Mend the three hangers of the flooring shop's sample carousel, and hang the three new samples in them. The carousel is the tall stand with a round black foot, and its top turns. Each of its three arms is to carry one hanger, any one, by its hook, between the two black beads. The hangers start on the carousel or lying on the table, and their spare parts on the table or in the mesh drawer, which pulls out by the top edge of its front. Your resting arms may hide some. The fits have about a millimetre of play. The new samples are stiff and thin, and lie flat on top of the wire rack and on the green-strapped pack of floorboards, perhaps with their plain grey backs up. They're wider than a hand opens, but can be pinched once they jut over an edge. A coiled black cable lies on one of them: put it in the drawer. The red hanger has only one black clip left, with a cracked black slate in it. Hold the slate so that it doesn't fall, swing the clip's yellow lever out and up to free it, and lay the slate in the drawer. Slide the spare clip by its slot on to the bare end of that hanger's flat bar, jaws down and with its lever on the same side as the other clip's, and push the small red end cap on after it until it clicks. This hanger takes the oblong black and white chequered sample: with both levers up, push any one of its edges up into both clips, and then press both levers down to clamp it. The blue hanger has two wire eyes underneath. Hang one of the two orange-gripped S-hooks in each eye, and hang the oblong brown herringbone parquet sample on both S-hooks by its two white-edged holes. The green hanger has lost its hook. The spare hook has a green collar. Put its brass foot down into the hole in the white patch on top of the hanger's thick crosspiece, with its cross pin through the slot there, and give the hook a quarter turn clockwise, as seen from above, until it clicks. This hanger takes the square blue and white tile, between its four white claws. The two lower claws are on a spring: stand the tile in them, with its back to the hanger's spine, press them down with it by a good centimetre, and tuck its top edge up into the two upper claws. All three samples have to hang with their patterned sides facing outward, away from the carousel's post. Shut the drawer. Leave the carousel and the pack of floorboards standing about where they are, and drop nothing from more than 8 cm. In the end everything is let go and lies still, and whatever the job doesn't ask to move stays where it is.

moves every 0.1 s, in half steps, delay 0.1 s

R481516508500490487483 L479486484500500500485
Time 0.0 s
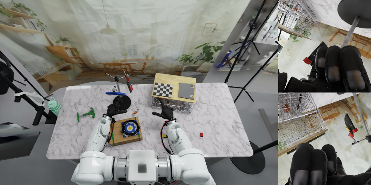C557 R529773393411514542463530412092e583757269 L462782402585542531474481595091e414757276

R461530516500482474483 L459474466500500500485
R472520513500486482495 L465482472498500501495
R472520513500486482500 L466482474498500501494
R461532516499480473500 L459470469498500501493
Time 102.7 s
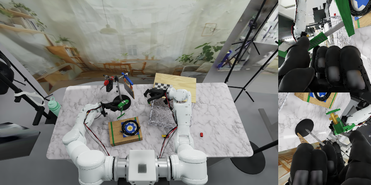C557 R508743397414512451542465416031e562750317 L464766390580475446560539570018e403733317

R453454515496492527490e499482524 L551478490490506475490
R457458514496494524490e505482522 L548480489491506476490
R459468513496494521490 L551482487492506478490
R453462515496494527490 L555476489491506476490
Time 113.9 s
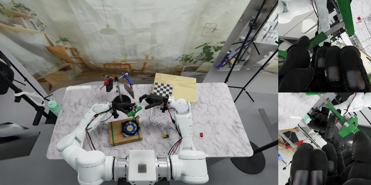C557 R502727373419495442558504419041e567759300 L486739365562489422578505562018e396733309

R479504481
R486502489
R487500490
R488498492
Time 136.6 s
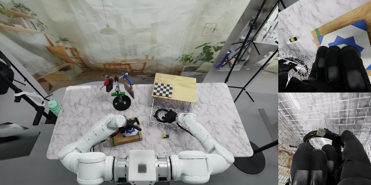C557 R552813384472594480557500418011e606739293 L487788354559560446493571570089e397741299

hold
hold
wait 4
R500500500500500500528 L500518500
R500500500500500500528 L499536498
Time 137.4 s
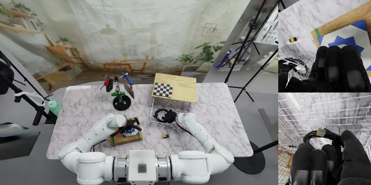C557 R551813384472594480557500418014e607738293 L487789354559560446493571570089e397741299

R500470500500500500519 L497544497
R500440500 L499542496
R503442503 L500530497
R503444500 L485518494
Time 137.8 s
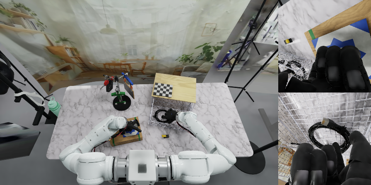C557 R551805384472594480557500418033e609736292 L487797354558560445493571570089e398742297

R502436499 L471508493
R503444503 L471504496
R503472503 L465504495
R503492500 L457504494
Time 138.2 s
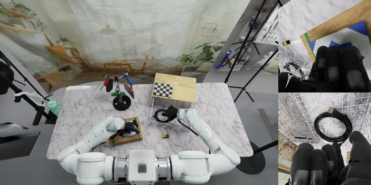C557 R551796384472594480557500418033e611733291 L483797352559560445494571570089e395741294

L448504493
L450504492
L448504490
L448504490
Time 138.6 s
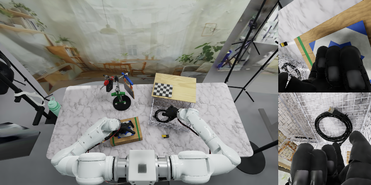C557 R551796384472594480557500418033e612733291 L474798351559559445494571570089e390736290

L448504490
L450502492
L450502492
L450504492
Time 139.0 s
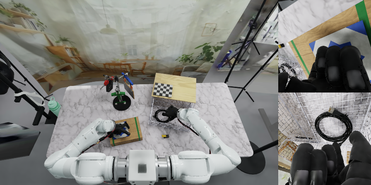C557 R551796384472594480557500418033e612733291 L464798349559559445494571570089e385731286

L448504490
L448504490
L448504490
L448504490
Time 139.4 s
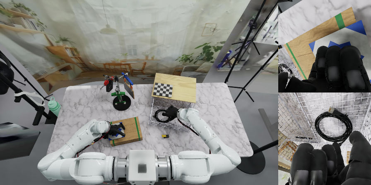C557 R551795384472594480557500418033e612733291 L456798347559559445494571570090e381725282

L447504492
L447504492
L459476500496494501500
L469446507492490499500
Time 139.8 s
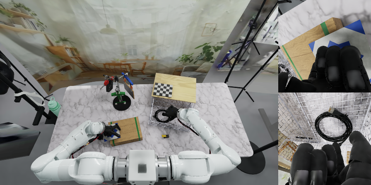C557 R551795384472594480557500418033e612733291 L447796345560558445493572569090e378718280

L482440512494492499500
L480464514494492499485
L476482512492492496485
L454486519485482491495
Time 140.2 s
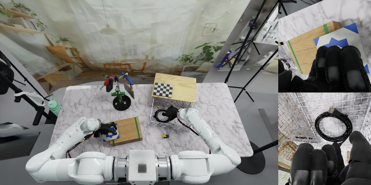C557 R551795384472594480557500418033e612733291 L444788347565553445491577564075e376713280

L436482526478474489500
L451490519486484496500
L467494514496490498485
L474492509493490495485
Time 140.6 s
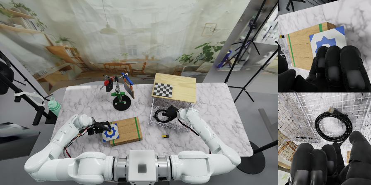C557 R551795384472594480557500418033e612733291 L435786350574543448489584554067e376711280

L453494512488484494491
L443492515482478491500
L444496517484478493488
L453498515487480493489
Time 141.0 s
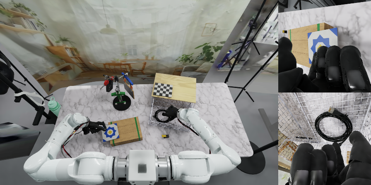C557 R551795384472594480557500418033e612733291 L425785352582533454487590542050e376711280

L463502512488482492487
L463506512487482493491
L468514511485480491491
L469518510485478491495
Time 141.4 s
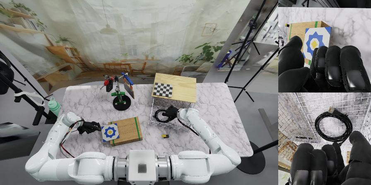C557 R551795384472594480557500418033e612733291 L418786354590524462488594532033e377714281

L472532507481474490500
L474542509479472486500
L484550508479472486500
L491548508481476490500
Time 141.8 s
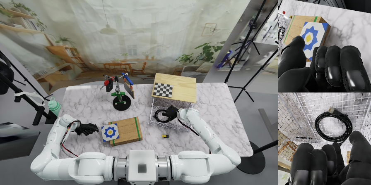C557 R551795384472594480557500418033e612733291 L413794355597512478492598516031e379721282

L497540505485482491500
L499532506489486493500
L501526504491488495500
L500522503492490496500
